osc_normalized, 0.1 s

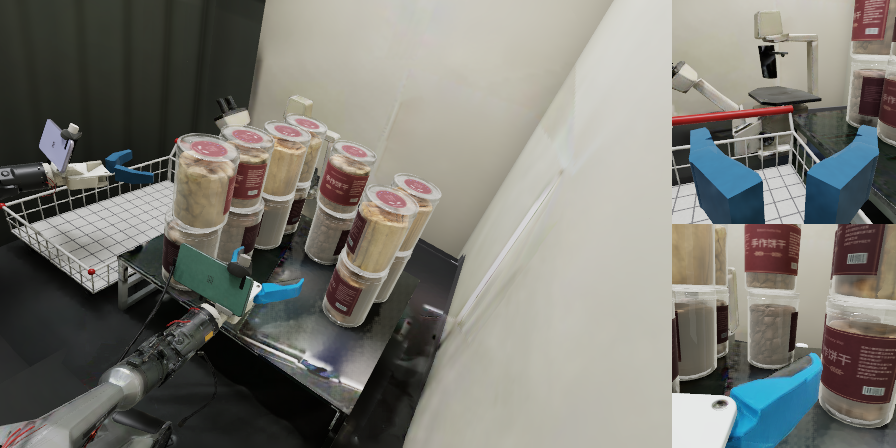R 334 -277 272, 100 -2 7, -2 -100 2, 120. L 420 177 278, 93 -37 6, -37 -93 0, 120. Camera -252 -529 800, 84 21 -51, 39 -87 29

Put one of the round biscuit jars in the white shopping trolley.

[-0.067, 0.035, 0.030, 0.026, -0.021, 0.048, -1.00, -0.055, -0.044, 0.037, -0.004, -0.013, -0.048, -1.00]
